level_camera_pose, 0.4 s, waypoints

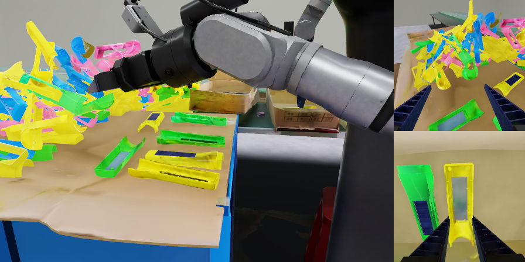R 392 286 1133, -2 100 0, 14 0 99, 42. L -164 104 598, -78 29 55, 58 0 81, 103. Camera 261, 0 32 95, 100 0 0
R598572533498600500514500599042 L459526399422529555558500581103

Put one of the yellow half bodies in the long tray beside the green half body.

R598572533498600500514500599056
